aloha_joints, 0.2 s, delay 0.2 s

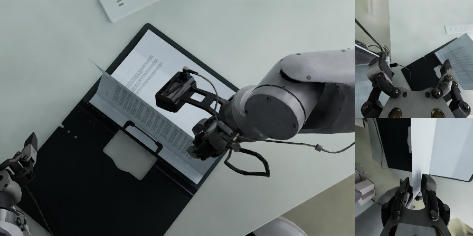R joints -35 -41 22 -120 -2 40 59, 312 -52 167, 8 47 -88, 37 -83 -41, 30. L joints 89 -85 -94 -126 78 -6 -64, 459 247 235, 80 -11 -58, -12 -99 3, 121. Camera 241 28 929, 17 -9 -98, -48 -88 0
[1.546, -1.490, -1.637, -2.203, 1.357, -0.099, -1.121, 1.00, -0.608, -0.719, 0.376, -2.102, -0.036, 0.693, 1.022, 0.25]

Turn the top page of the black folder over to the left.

[1.546, -1.490, -1.637, -2.203, 1.357, -0.099, -1.121, 1.00, -0.692, -0.883, 0.324, -2.111, -0.172, 0.827, 0.969, 0.78]
